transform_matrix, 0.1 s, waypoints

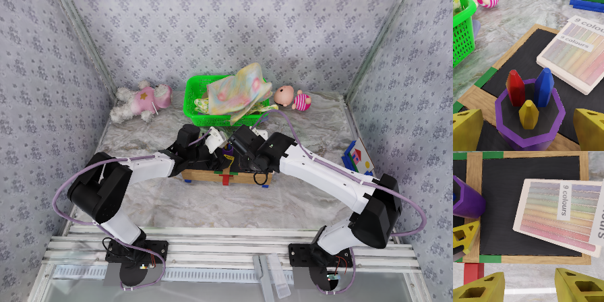R 252 -77 177, 49 4 -87, -2 -100 -6, 35. L 332 9 122, 41 -79 -46, -89 -46 0, 70. Camera -171 -8 869, 56 2 -83, 3 -100 -1
right matrix: 0.872 -0.023 0.489 0.252 -0.050 -0.998 0.043 -0.077 0.487 -0.062 -0.871 0.177; gripper: 0.035
left matrix: 0.209 -0.890 0.406 0.332 -0.411 -0.456 -0.789 0.009 0.887 -0.002 -0.461 0.122; gripper: 0.070

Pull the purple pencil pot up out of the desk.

right matrix: 0.875 -0.014 0.484 0.252 -0.049 -0.997 0.059 -0.077 0.482 -0.075 -0.873 0.177
left matrix: 0.211 -0.889 0.405 0.332 -0.417 -0.457 -0.785 0.010 0.884 -0.003 -0.468 0.122; gripper: 0.009
